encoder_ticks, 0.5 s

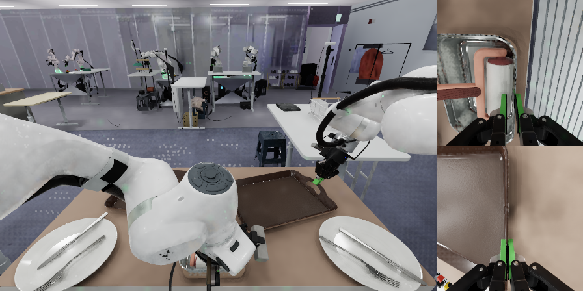R joints 6 29 -18 -95 33 103 -42, 608 -411 50, -14 48 -87, 24 -83 -50, 5. L joints -20 -18 -46 -150 1 143 22, 221 19 65, 26 0 -97, -97 -4 -26, 15. Camera -113 -2 573, 90 2 -44, 2 -100 -1
2114,2381,1840,967,2426,3219,1573,5,1817,1842,1524,346,2054,3671,2301,15

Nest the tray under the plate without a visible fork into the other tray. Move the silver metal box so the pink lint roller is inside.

2113,2381,1840,968,2426,3219,1573,0,1819,1820,1595,404,1963,3595,2281,32
